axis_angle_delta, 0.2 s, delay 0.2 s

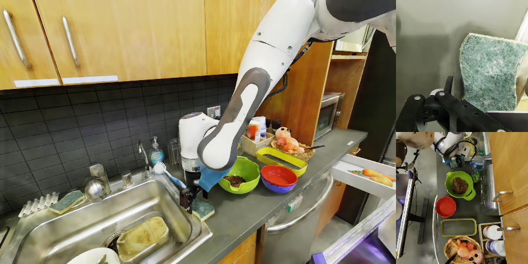R 410 407 171, -1 1 -100, -40 92 2, 86. Camera -16 584 630, 85 -39 -35, -44 -90 -6

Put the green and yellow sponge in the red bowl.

position: 0.2 0.0 -0.9; rotation: -0.42 -0.83 -0.37 1.3; gripper: 8.7
